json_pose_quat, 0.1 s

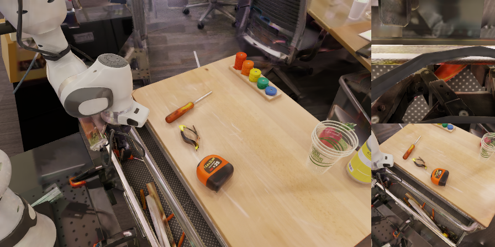R 281 188 -109, -15 -2 -99, -5 100 -2, 54. Camera 234 -357 595, 31 59 -74, 89 -46 0
{"arm": {"position": [0.281, 0.188, -0.109], "rotation": [0.074, 0.023, -0.997, 0.010], "gripper": 0.054}}

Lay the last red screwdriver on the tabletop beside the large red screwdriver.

{"arm": {"position": [0.279, 0.187, -0.108], "rotation": [0.089, 0.018, -0.996, 0.019], "gripper": 0.013}}
